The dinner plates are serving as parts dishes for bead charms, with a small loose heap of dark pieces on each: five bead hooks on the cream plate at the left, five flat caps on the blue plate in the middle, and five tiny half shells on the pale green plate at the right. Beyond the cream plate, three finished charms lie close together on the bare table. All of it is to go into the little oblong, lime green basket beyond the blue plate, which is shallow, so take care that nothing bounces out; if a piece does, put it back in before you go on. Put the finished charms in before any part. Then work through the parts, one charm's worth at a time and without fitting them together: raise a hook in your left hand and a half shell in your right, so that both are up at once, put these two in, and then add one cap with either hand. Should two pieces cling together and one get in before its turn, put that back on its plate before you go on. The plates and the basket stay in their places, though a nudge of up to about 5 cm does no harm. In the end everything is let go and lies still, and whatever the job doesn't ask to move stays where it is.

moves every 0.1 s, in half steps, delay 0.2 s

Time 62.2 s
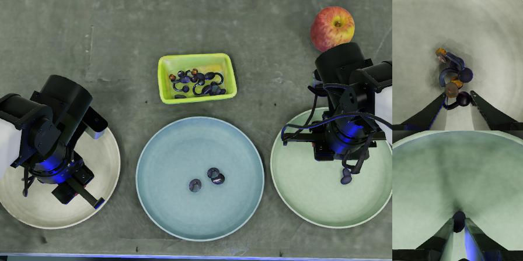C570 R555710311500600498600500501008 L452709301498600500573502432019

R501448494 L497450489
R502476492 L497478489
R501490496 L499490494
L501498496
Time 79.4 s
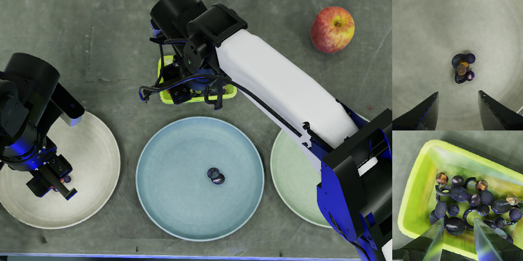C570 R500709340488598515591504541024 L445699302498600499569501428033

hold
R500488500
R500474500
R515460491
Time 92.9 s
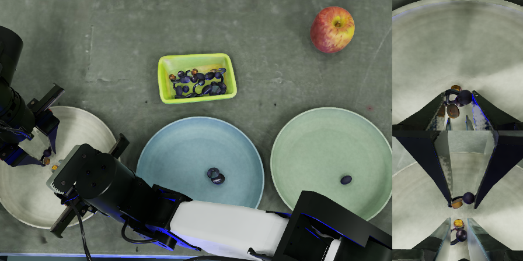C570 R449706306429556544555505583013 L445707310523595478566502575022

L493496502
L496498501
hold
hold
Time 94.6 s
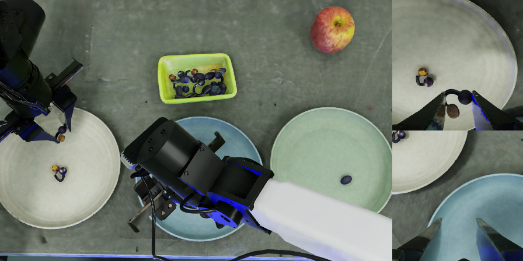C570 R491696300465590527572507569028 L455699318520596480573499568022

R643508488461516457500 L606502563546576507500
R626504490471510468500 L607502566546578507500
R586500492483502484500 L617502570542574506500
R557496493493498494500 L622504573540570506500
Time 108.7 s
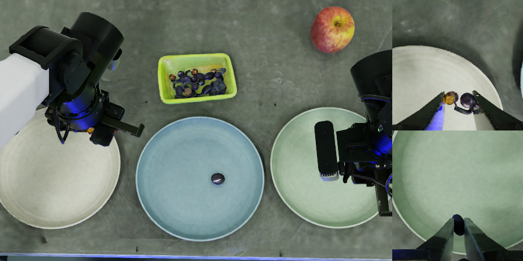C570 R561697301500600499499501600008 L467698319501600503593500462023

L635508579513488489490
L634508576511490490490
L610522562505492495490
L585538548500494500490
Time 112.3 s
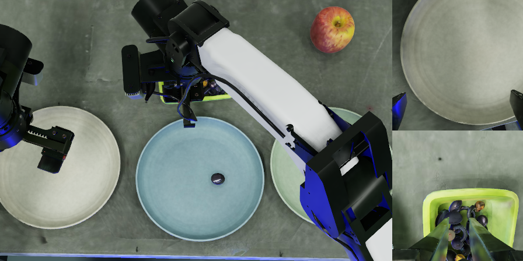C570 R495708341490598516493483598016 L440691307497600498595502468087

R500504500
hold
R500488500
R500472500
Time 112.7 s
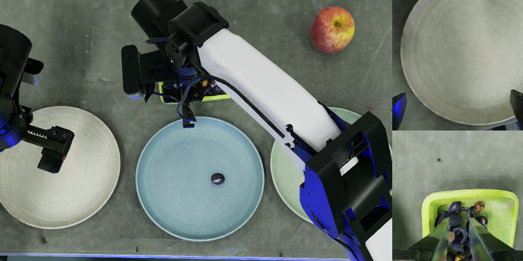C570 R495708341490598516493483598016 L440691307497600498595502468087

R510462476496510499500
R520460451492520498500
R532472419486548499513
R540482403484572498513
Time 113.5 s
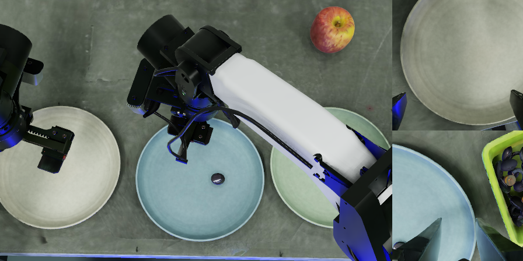C570 R503701321498600507538494592028 L440691307497600498595502468087

R532494421490556500500
R519494447494532501500
R510496478500514502500
R502496492
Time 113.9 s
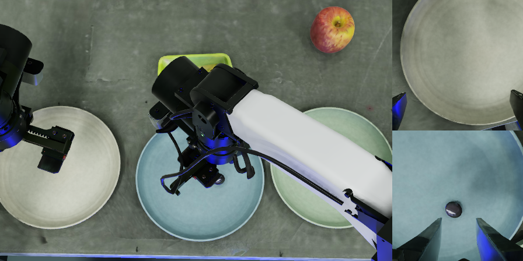C570 R510701304502600499573499569028 L440691307497600498595502468087

R500494502
R500494502
R502494500
R502494500
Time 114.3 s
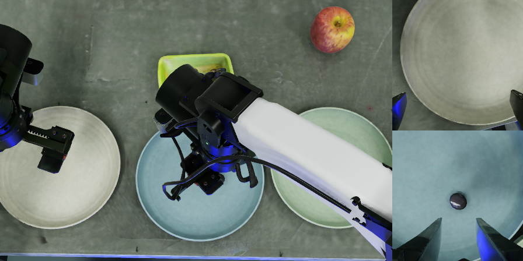C570 R511701302501600499576500565028 L440691307497600498595502468087

R500496500
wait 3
R500514500
R502528500
R500552500
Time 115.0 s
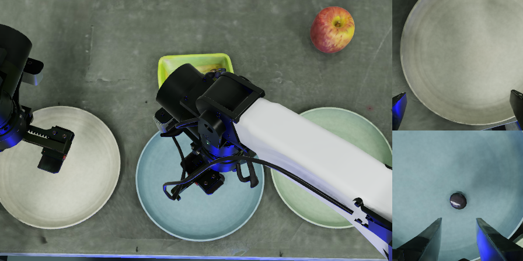C570 R511701302501600499576500565028 L440691307497600498595502468087

R500570502
R497560503
R497538505
R497516505500498502493
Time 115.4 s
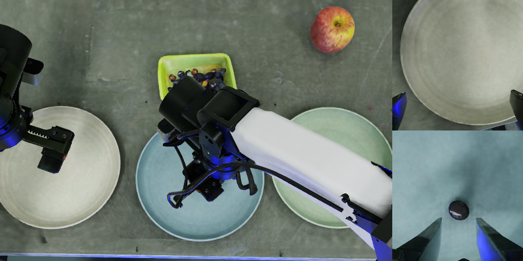C570 R511710302501600499576500565028 L440691307497600498595502468087

R500510502500498500493
R500506500498500500483
R498504500500500500486
R500490500500500500493
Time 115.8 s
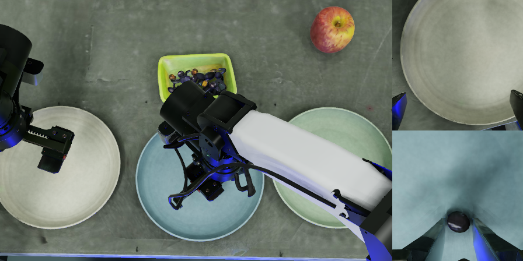C570 R511713302500600499576500565016 L440691307497600498595502468087

R498474500500498500493
R500440500500498500493
R500412500
R500424498
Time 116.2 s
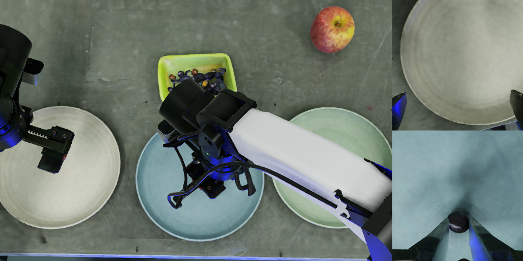C570 R511710302501600499576500565016 L440691307497600498595502468087

R503448495
R506478493
R503490495
R500496498
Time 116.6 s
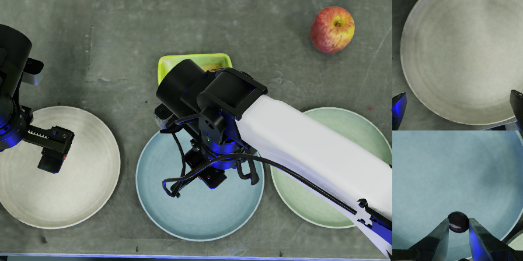C570 R511698303500600499576500565016 L440691307497600498595502468087

R500496500
R500496500
R500496500
hold
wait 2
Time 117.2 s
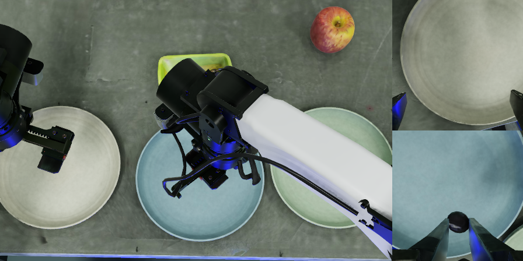C570 R511697302501600499576500565016 L440691307497600498595502468087

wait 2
R497500514500504500490
R495502528502508500490
R493508562503524505490
R493514589504538507490
R489516621509558515490
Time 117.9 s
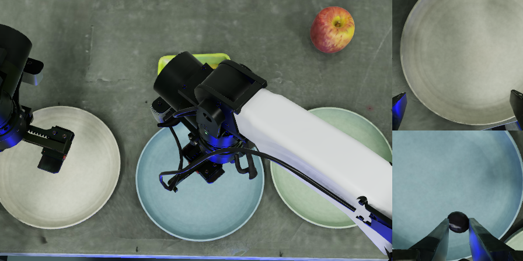C570 R509696306499600500577501564016 L440691307497600498595502468087

R484516634514570518490
R481518637514570518490
R479520635512566517490
R485534603505546512490
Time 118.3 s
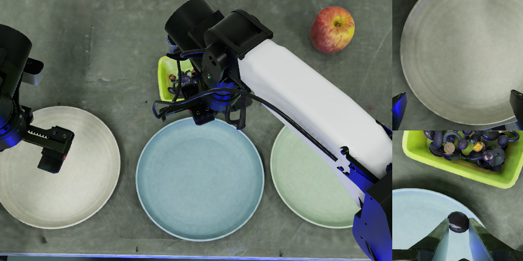C570 R508698328492599509594505534016 L440691307497600498595502468087

R492548574501526506490
R495550536498510501490
R499548512
R499530504500504500514
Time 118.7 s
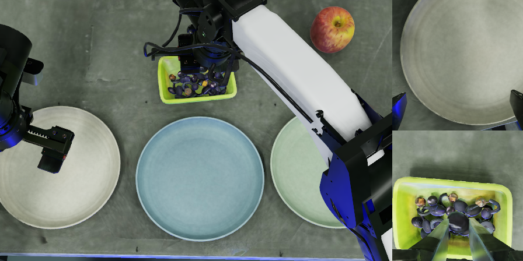C570 R505703346488598515599511510016 L440691307497600498595502468087

R499520504500502500509
R499512504500502500505
R500510502
R500510502
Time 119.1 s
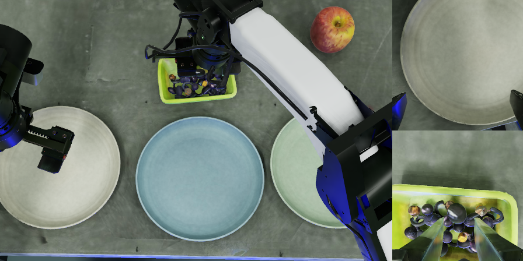C570 R505707347488598515599511509025 L440691307497600498595502468087

R500510502
R501510502
R502508500
R502504500
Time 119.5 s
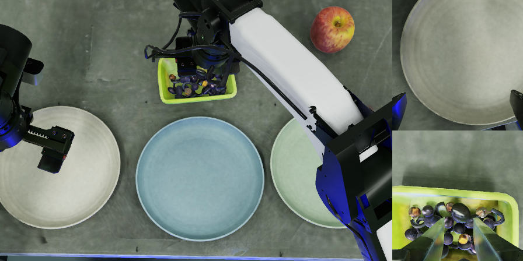C570 R505708347488598515599511509024 L440691307497600498595502468087

hold
R502490500
R502478500
R502444490502494499500
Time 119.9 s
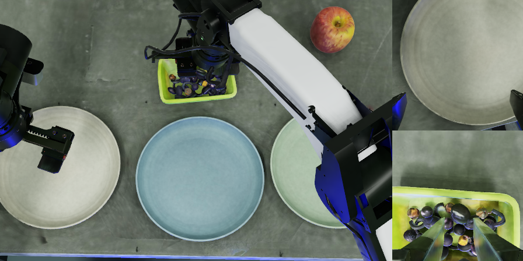C570 R505708347488598515599511508024 L440691307497600498595502468087

R505420479504488499500
R509404463507478498540
R511398457511472499540
R510428461507478498540
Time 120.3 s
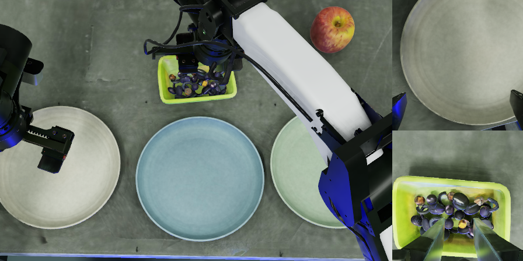C570 R505699345488598515599511512030 L440691307497600498595502468087

R509456473503486497531
R506482485501492496519
R506490493501496496507
R503492497
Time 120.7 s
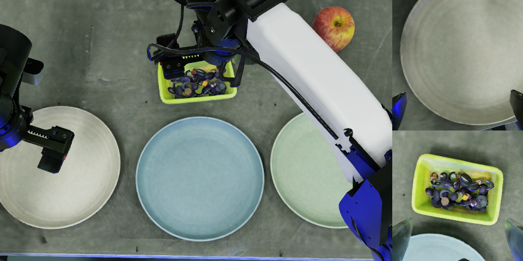C570 R506687340486597518597510523083 L440691307497600498595502468087

R502492499
R500492498
R500490498
R500492498
R502494500
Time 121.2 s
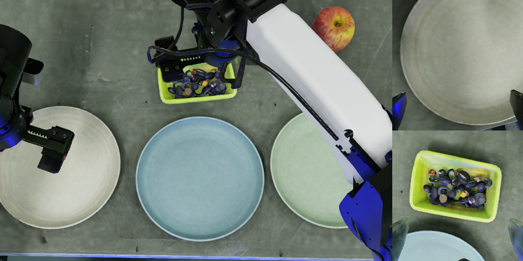C570 R507687339487598517597509524087 L440691307497600498595502468087

hold
hold
hold
hold
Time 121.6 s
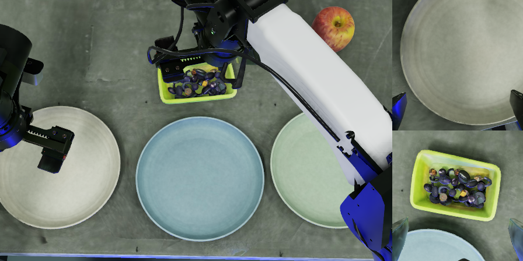C570 R507686339487598518597508524087 L440691307497600498595502468087

hold
hold
hold
hold
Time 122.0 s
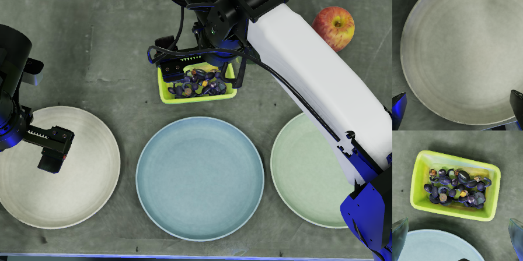C570 R507686339487598518597508524087 L440691307497600498595502468087

hold
hold
hold
hold
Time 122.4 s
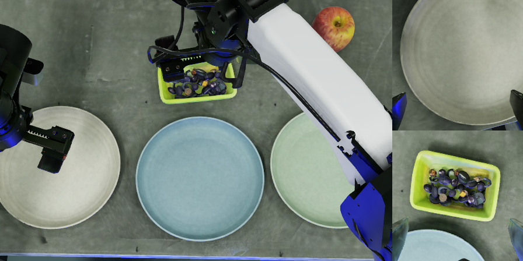C570 R507686339487598518597508524087 L440691307497600498595502468087

hold
hold
hold
hold
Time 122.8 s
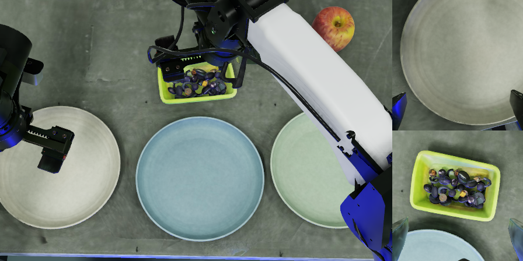C570 R507686339487598518597508524087 L440691307497600498595502468087

done
